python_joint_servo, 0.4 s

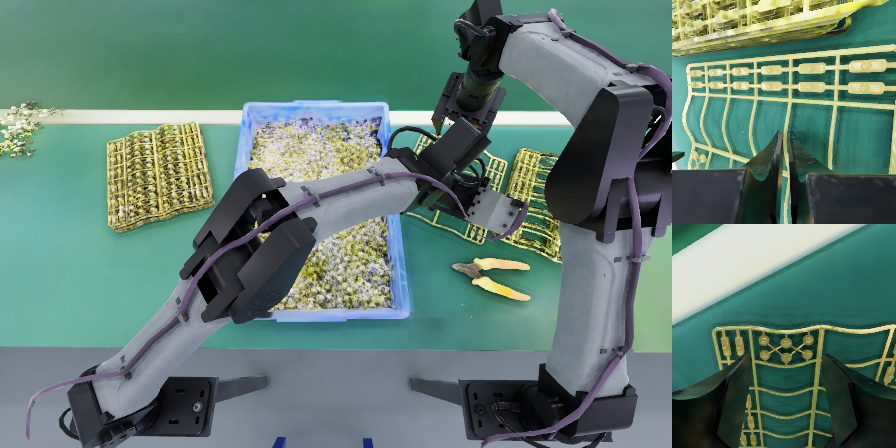R joints 7 140 124 -56 12 32, 519 -251 41, 32 -17 -93, -44 -90 1, 59. L joints -54 151 124 -18 22 65, 363 -251 20, 9 -75 -65, -75 37 -54, 4. Camera 56 0 553, 43 1 -90, 1 -100 -1
right.servo_j([0.127, 2.444, 2.156, -0.971, 0.207, 0.551])
right.gripper.move(0.059)
left.servo_j([-0.935, 2.629, 2.171, -0.322, 0.385, 1.141])
left.gripper.move(0.004)

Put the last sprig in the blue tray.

right.servo_j([0.122, 2.492, 2.132, -0.922, 0.183, 0.544])
right.gripper.move(0.058)
left.gripper.move(0.000)
